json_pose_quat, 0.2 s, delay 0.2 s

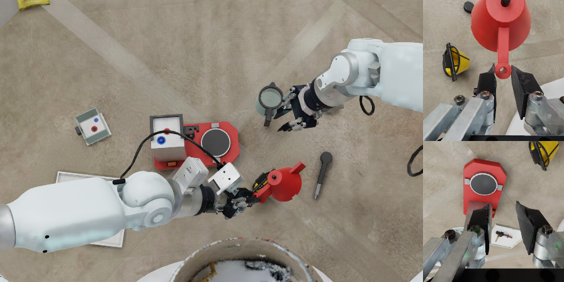R 439 -163 224, -4 42 -90, -99 -14 -2, 26. L 287 -94 196, 4 -73 -68, -84 -39 38, 16. Camera 102 24 1435, 25 -3 -97, -11 -99 0
{"right": {"position": [0.439, -0.163, 0.224], "rotation": [0.151, -0.738, 0.639, 0.157], "gripper": 0.026}, "left": {"position": [0.287, -0.094, 0.196], "rotation": [0.341, 0.810, -0.432, 0.204], "gripper": 0.016}}

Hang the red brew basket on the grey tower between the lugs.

{"right": {"position": [0.443, -0.159, 0.240], "rotation": [0.183, -0.694, 0.666, 0.203]}, "left": {"position": [0.303, -0.065, 0.240], "rotation": [0.404, 0.796, -0.405, 0.198], "gripper": 0.000}}
